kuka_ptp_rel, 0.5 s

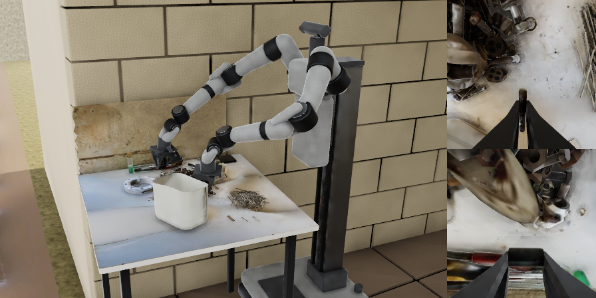R joints -52 32 -65 -55 -29 3 -56, 539 -302 38, 13 -16 -98, 95 30 7, 33. L joints -47 33 -65 -91 -17 18 -67, 441 42 62, -8 -19 -98, -89 45 -1, 7. Camera 986 1619 832, -34 -88 -34, -93 36 0

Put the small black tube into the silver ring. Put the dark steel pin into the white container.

R: PTP_REL {A1 -0.02, A2 -2.42, A3 1.42, A4 0.94, A5 0.30, A6 2.34, A7 0.65}
R: GRIP(0.0)
L: PTP_REL {A1 -3.27, A2 3.70, A3 4.83, A4 -4.78, A5 8.09, A6 8.00, A7 -0.92}
L: GRIP(0.0)
